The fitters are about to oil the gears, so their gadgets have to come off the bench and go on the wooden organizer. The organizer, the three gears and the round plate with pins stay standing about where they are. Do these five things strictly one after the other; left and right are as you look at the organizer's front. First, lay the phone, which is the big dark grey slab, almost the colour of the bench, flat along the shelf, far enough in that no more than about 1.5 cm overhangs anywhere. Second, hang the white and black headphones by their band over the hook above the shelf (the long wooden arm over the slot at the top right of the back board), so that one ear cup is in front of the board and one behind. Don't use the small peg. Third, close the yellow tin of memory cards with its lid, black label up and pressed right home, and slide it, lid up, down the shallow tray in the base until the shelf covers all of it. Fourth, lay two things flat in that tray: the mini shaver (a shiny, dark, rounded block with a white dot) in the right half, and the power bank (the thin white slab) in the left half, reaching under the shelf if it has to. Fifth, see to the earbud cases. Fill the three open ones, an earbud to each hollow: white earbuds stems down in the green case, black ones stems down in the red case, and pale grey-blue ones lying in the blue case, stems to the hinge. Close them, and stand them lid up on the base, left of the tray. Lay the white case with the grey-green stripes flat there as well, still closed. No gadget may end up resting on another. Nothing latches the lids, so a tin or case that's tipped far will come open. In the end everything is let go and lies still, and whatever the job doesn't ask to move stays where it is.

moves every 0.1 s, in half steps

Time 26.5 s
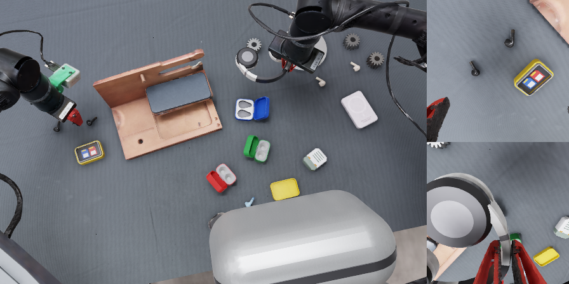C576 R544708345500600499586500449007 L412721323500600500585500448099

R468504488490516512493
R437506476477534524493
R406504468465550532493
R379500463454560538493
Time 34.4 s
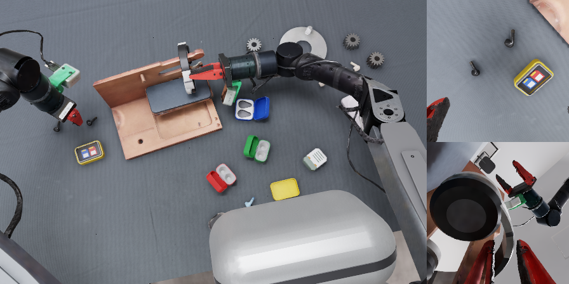C576 R487716346402500483512429431016 L412721323500600500585500448099

R527492507
R525490507
R517492505
R529466495500500500540
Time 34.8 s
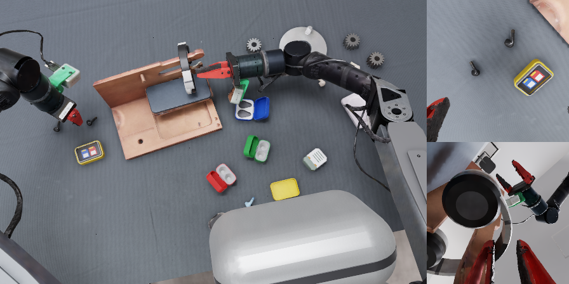C576 R491716347401500483512429431016 L412721323500600500585500448099

R541438486500500500540
R539448497502500500539
R530476514504504501520
R508492510502502500508
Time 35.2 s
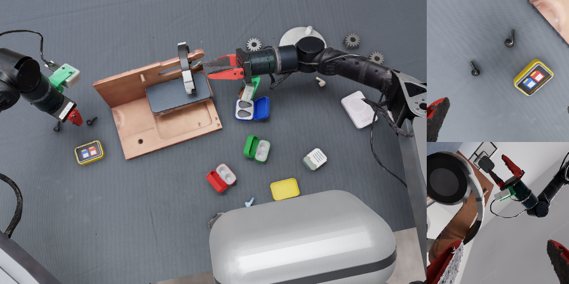C576 R497708345401500483512429430069 L412721323500600500585500448099

R500494502
R496496499
R494496499
R494496499
R498498500
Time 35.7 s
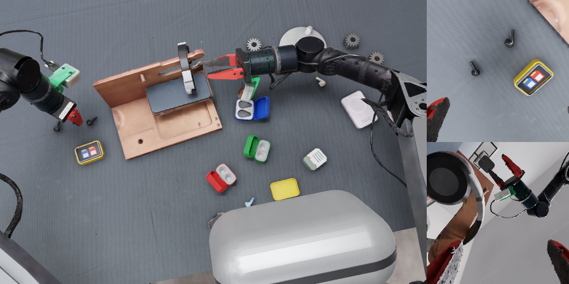C576 R497708345401500483512429430069 L412721323500600500585500448099

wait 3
R500500498502500498500
R504504491509498498500
R512510482521494498500
R521516476533492498500
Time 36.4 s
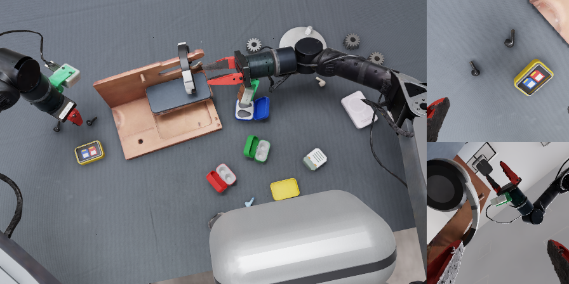C576 R497709342402502479515436424069 L412721323500600500585500448099

R530522469539490497500
R538526460547486497500
R543530455556484496500
R550532451562480498500
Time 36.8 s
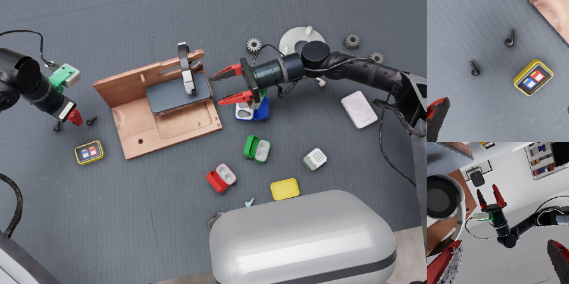C576 R503713333405513470525468409069 L412721323500600500585500448099

R557534448565478500500
R563538445569474503500
R568540442573472504500
R572540443577468504500
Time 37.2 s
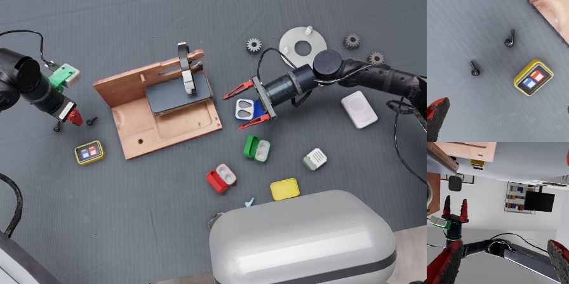C576 R513720320412528461545518412069 L412721323500600500585500448099

R574538441578464507500
R576538445578462509500
R578536446577460511500
R577532448575458510500
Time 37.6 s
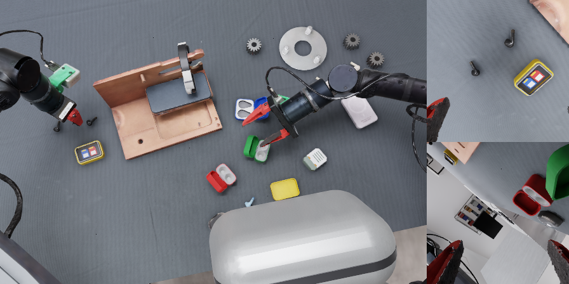C576 R526727309422545458562564454069 L412721323500600500585500448099

R575528449573458512500
R572526455573456514500
R569524458569458513500
R564518463565458512500
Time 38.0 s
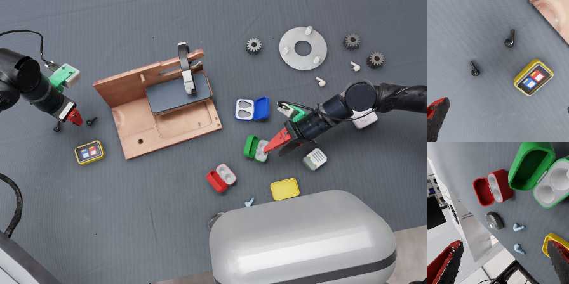C576 R538732299430560461559579514069 L412721323500600500585500448099

R559514467559460511500
R552510471555462511500
R546508474551464510500
R541504479543470508500
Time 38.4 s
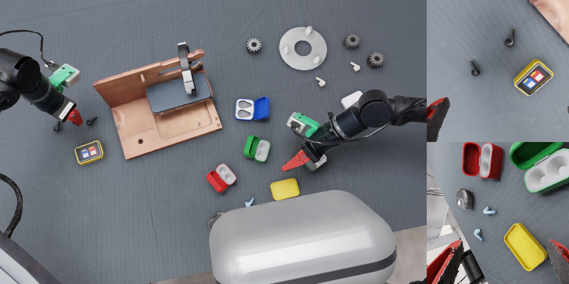C576 R546734294435568466545571555069 L412721323500600500585500448099

R534502482535474507500
R527502487529478506500
R518500489522484504500
R514500492512492502500
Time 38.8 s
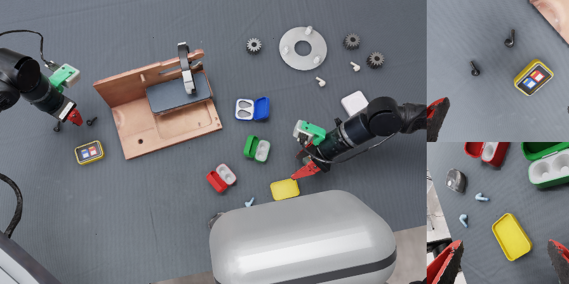C576 R551734292437572471531558576069 L412721323500600500585500448099

R507500495506498501500
R505502497
R503500496
hold
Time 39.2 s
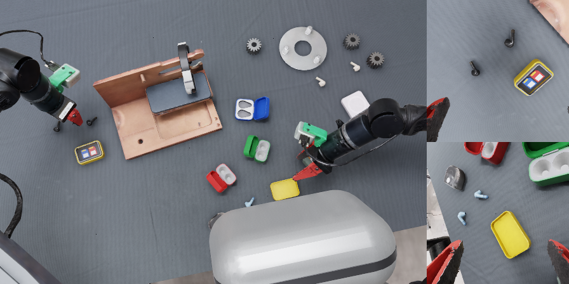C576 R552734291437573471530556577069 L412721323500600500585500448099

hold
hold
R502504498506496501500
R507516493517486505500
R515528485533472508500
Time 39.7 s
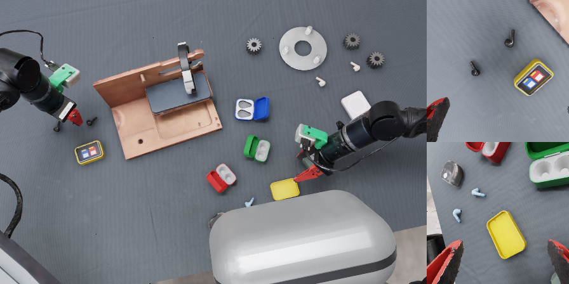C576 R553736291437574474523549584069 L412721323500600500585500448099

R521536476545462511500
R522538472551456512500
R522536470551456512500
R520530469545458511500
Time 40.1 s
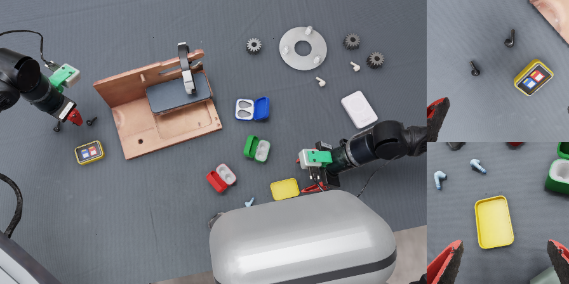C576 R556743287438576483490514598069 L412721323500600500585500448099

R517522473535466509500
R512512482522480504500
R506506489508492502500
R503502496
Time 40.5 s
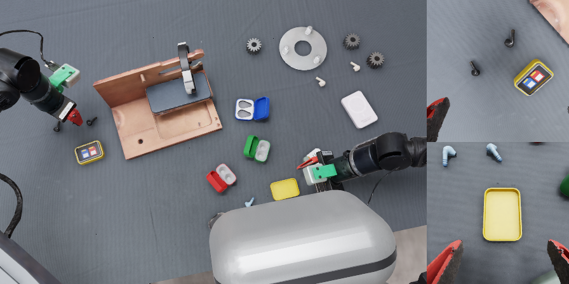C576 R558745284437576485477500597069 L412721323500600500585500448099

hold
hold
hold
R496508499
R492516498500502500500
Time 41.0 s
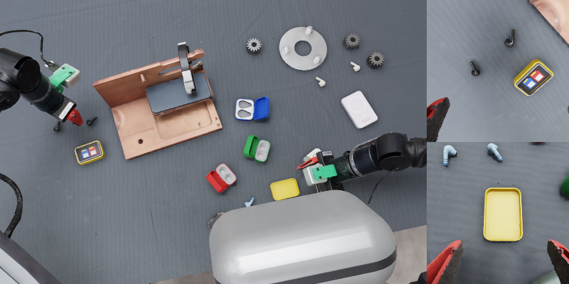C576 R558746284437577485477500597069 L412721323500600500585500448099

R488522498
R487522495
R485522495
R487522495500502500500
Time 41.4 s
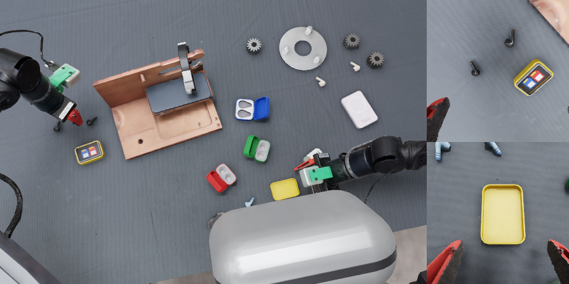C576 R557750283437577486478500598069 L412721323500600500585500448099

R487520495
R487518493
R489518496
R488516498
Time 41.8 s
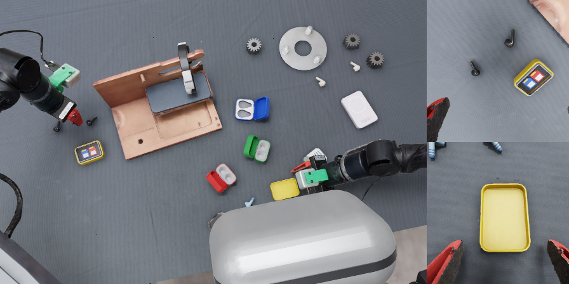C576 R555753283437577487479500598069 L412721323500600500585500448099

R490510498
R490510498
R490512498
R490510498
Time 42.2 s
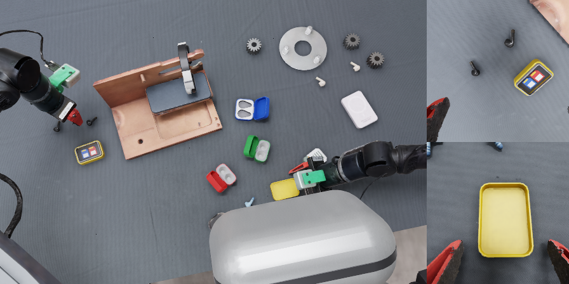C576 R554755282437577487479500598069 L412721323500600500585500448099

R492506498
R496502501
R496502501
hold
R496502501500500500460
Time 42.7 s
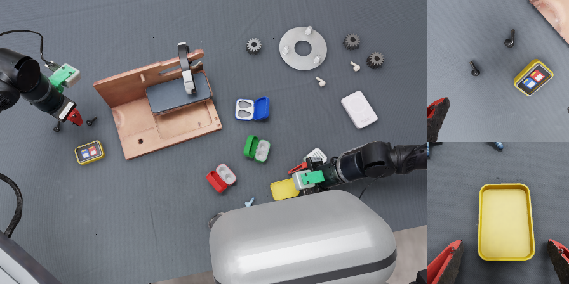C576 R554756282437577486479500598063 L412721323500600500585500448099

R498500502500500500460
R500500500500500500460
R500500500500500500460
R500500500500500500460
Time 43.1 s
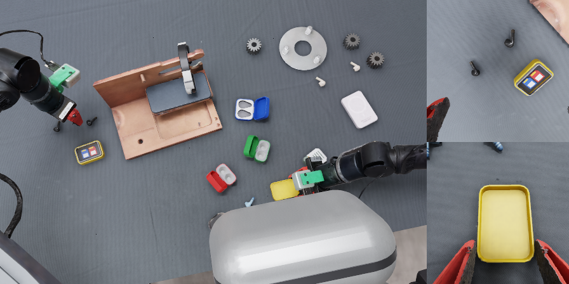C576 R553756282437577486479500598047 L412721323500600500585500448099

R500500500500500500460
R502490502
R504480503
R502472500
R502466502
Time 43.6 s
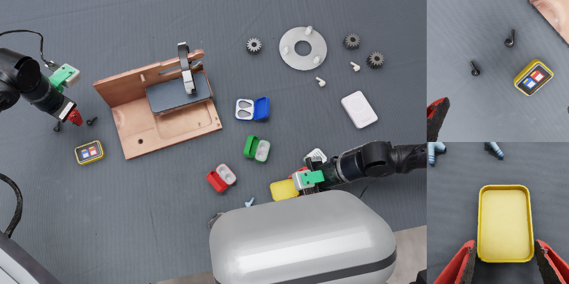C576 R553753282437576486479500598047 L412721323500600500585500448099

R504476503489514496490
R504488503477528494490
R504494503465544491490
R504496501455556489490
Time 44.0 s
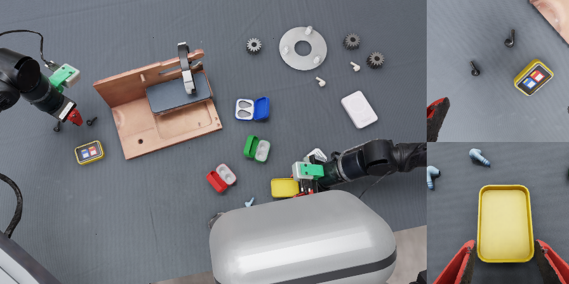C576 R553751282437576486505522597047 L412721323500600500585500448099

R504496503453560489490
R504498503451560489490
R504498501453558491490
R504498501451558491490
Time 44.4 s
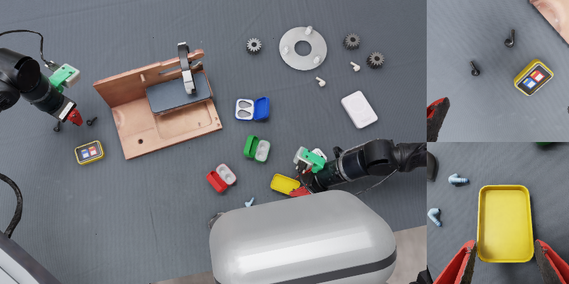C576 R552750282437576485546552572047 L412721323500600500585500448099

R504498501451560489490
R506500503452560487490
R511506504452558485490
R518512503450560482490
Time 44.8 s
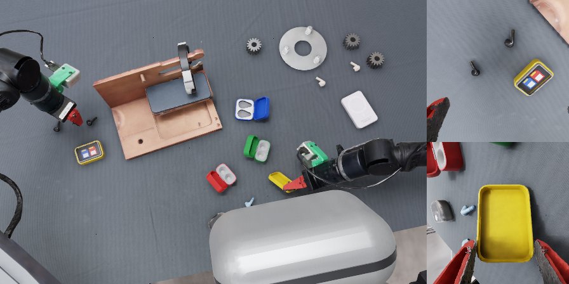C576 R549747282433573486570568522047 L412721323500600500585500448099

R522518500459548482490
R529522499469536482490
R531526498481520484490
R533528496493506484490
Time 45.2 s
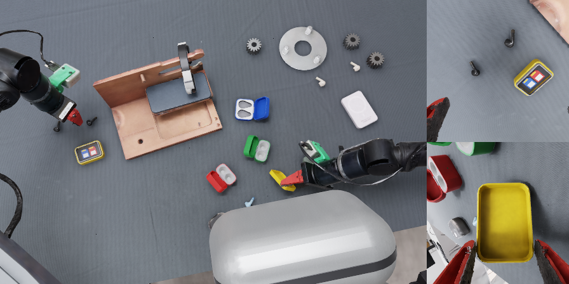C576 R548746283432572486573568496047 L412721323500600500585500448099

R535528499497504485490
R533528498497502485490
R533528496496502487490
R533528498496502487490
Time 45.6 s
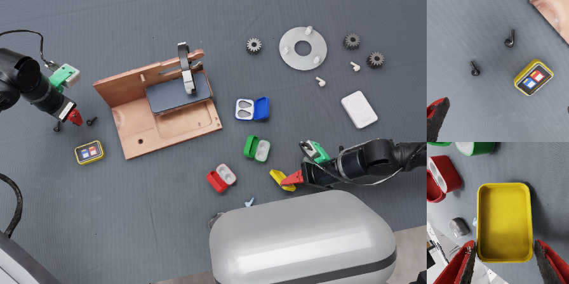C576 R548746283432572486573568496047 L412721323500600500585500448099

R533528498496502487490
R535528499497502485490
R531528498493506484490
R525526495481512484490
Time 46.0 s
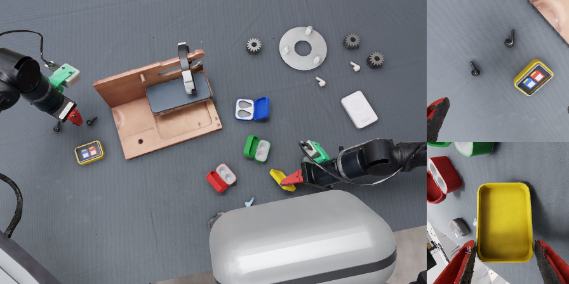C576 R548746283432572486573568493047 L412721323500600500585500448099

R518522489465520479490
R511516486452526476490
R502510480444528473490
R494502477438532472490
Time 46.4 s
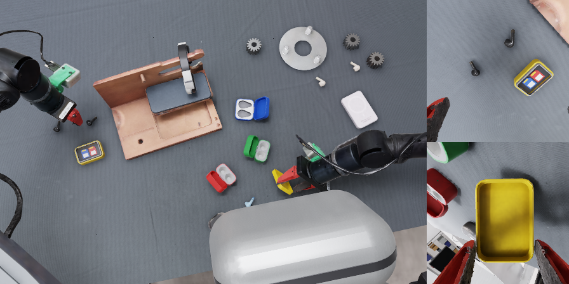C576 R546745281436572474575551457047 L412721323500600500585500448099

R489494473438530472490
R482482476442526475490
R475472481447522478490
R470466484457518482490
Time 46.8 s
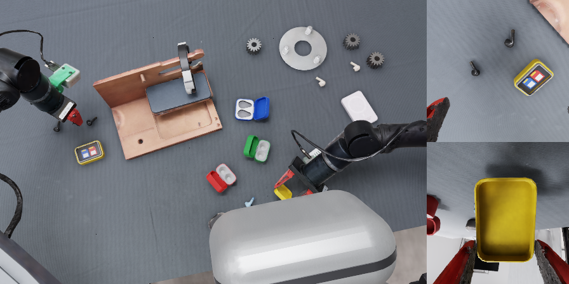C576 R544742276442569456569512428047 L412721323500600500585500448099

R475470491468514486490
R483478495481508492490
R492488498494502497490
R498494500
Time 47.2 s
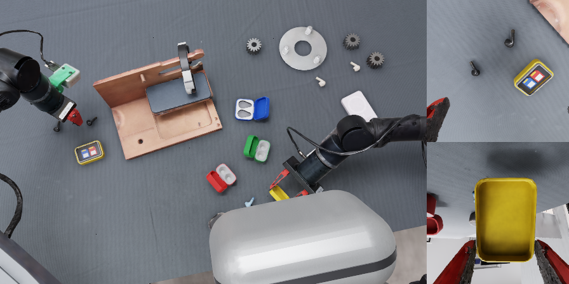C576 R541739275443567451565500424047 L412721323500600500585500448099

hold
hold
hold
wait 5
R500510500500500502509
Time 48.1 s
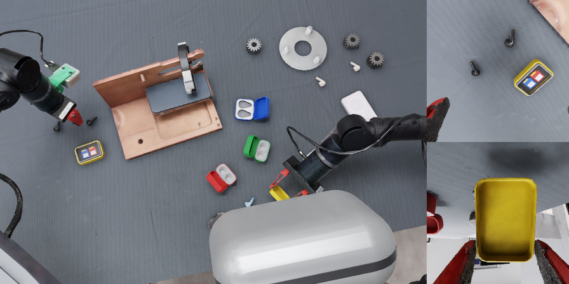C576 R541739275444567451565500424047 L412721323500600500585500448099

R498520500
R500526500
R499528496
R498522498
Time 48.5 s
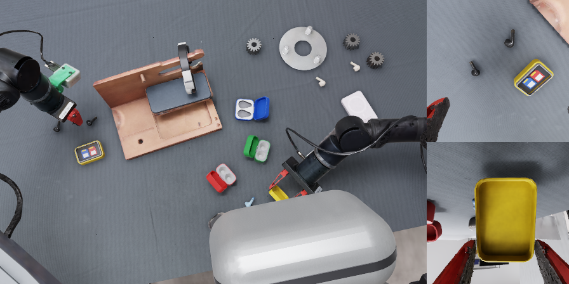C576 R541742275444567451566500425047 L412721323500600500585500448099

R498518500
R507510507
R515506515
R519504518
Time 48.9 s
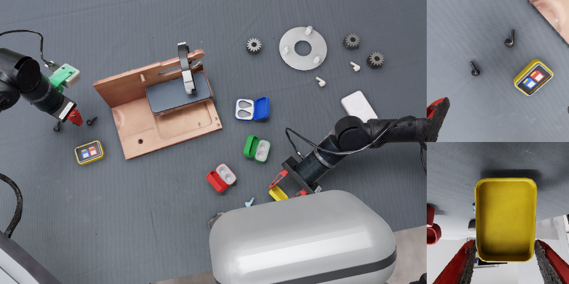C576 R541744275444566451567501425047 L412721323500600500585500448099

R521506518
R521508516
R521510516
R521512516503502494500
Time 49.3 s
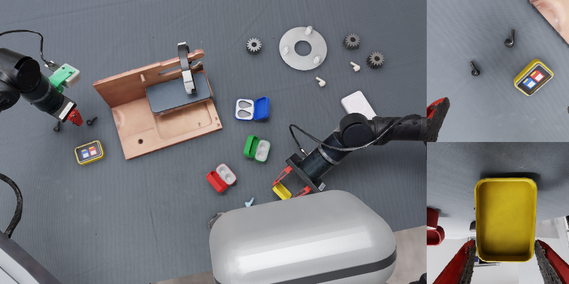C576 R544744277443565450566500425047 L412721323500600500585500448099

R523514519506502489500
R525518519511502486500
R524522521513500486500
R523522517513500486500
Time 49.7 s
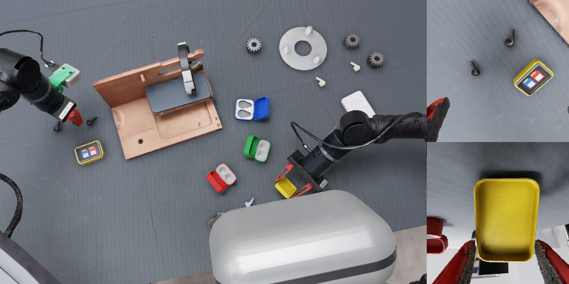C576 R546746280448573455566500425048 L412721323500600500585500448099

R521522516513500486500
R516516511510500488500
R515516509510500488500
R513518507510500490500
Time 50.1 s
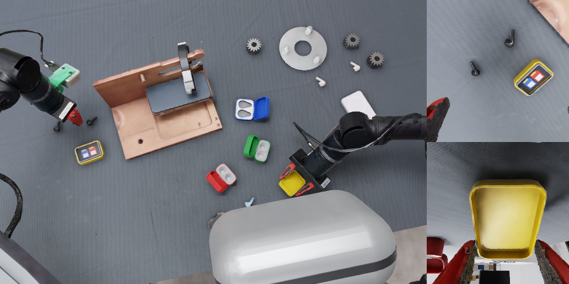C576 R550750282455580461565500424048 L412721323500600500585500448099

R511520504510500490500
R510522502510500488500
R508520502510498488500
R506522501508498489500
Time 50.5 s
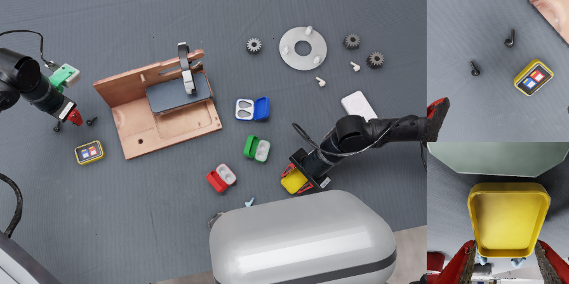C576 R551753284461586467565500424048 L412721323500600500585500448099

R504522499508500489500
R502516500510500488500
R500508500510498488500
R498502500505498495500
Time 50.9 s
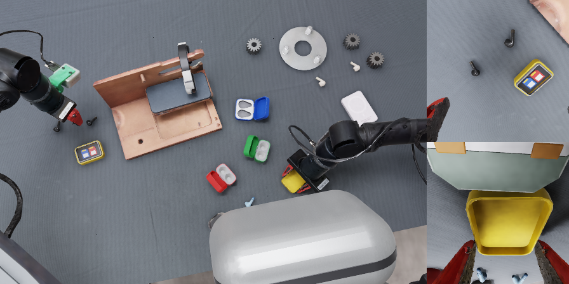C576 R552755285469591473565500424048 L412721323500600500585500448099

R496500497
R500502498500500500521
R500502498500500500521
R500502498500500500512
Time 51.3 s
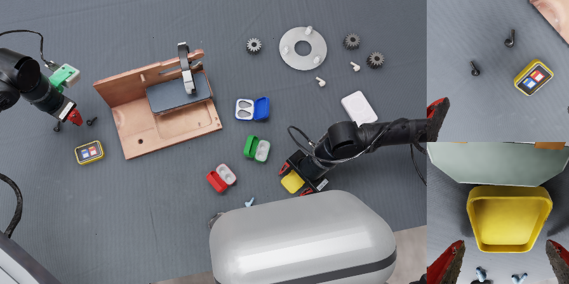C576 R552755285469591473565500424067 L412721323500600500585500448099

hold
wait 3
R504490501
R507478503
R511464508
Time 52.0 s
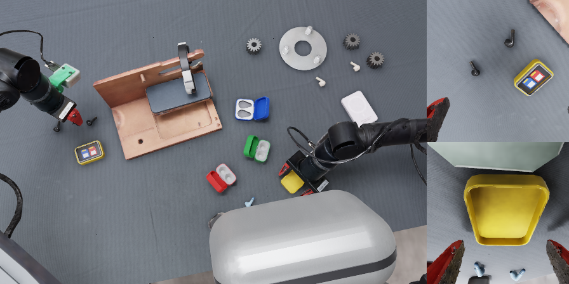C576 R552753284469591472566500425068 L412721323500600500585500448099

R516456513
R512470512
R508486510
R505496505
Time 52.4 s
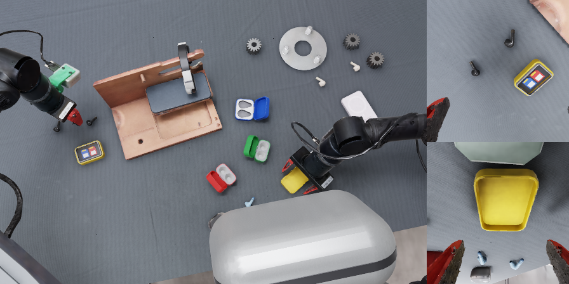C576 R553749285469591473566501425068 L412721323500600500585500448099

R506498503
R506498503
R506498503
R504500503
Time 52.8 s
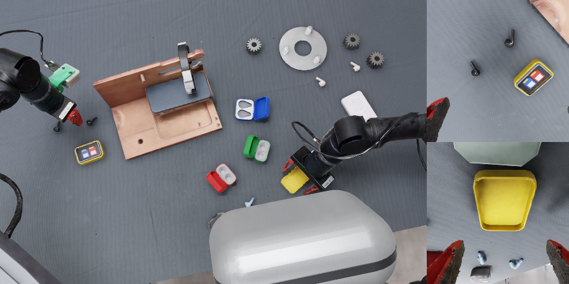C576 R553748285469591473566500425068 L412721323500600500585500448099

hold
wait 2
R507504505498500502500
R513508509495502503500
R515510515
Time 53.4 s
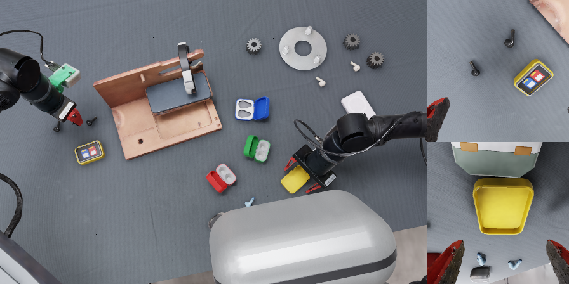C576 R555749287468590472566499425068 L412721323500600500585500448099

R515508515498502502500
R514508513497502504500
R513508515
R515508515497502504500
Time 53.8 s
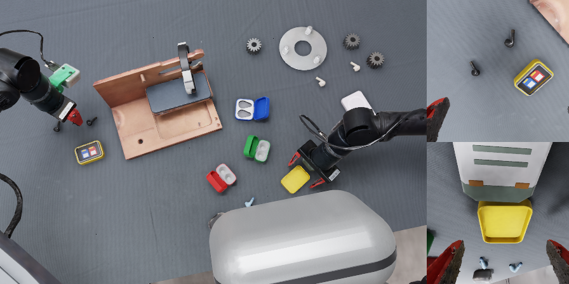C576 R558750289467590471566500425068 L412721323500600500585500448099

R516508513
R516508513497502504500
R516508513495502503500
R507514505
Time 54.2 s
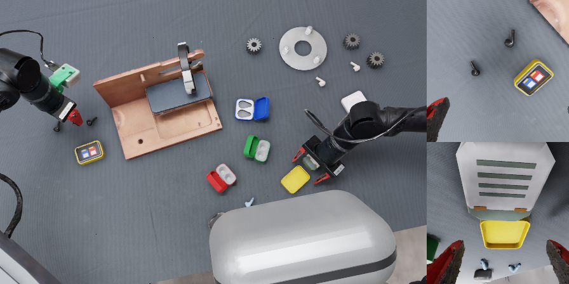C576 R561751292465588469566499424068 L412721323500600500585500448099

R498520502500502502500
R491522494
R493522495
R491520492
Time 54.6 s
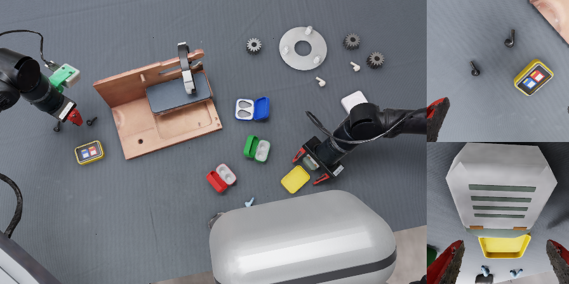C576 R561754292464588469565499424068 L412721323500600500585500448099

R489520492
R491514494
R493508497
R494506499
